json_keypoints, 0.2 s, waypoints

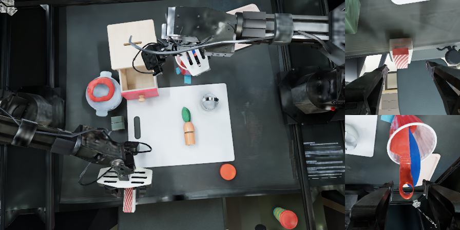R 121 -78 192, 21 -29 -93, 94 31 11, 44. L -276 156 51, -59 5 -81, -10 -100 1, 60. Camera -119 9 706, 13 -1 -99, -7 -100 0
{"right": {"points": [95.5, -42.4, 304.2, 90.9, -87.8, 188.8, 151.0, -67.7, 196.1]}, "left": {"points": [-205.8, 150.0, 147.8, -279.9, 115.6, 51.2, -272.3, 195.7, 50.3]}}

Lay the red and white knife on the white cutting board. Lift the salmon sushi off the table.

{"right": {"points": [101.2, -50.8, 274.5, 95.8, -97.1, 159.3, 157.2, -77.3, 166.7]}, "left": {"points": [-215.1, 154.8, 117.6, -288.7, 121.6, 20.0, -280.9, 202.3, 20.4]}}
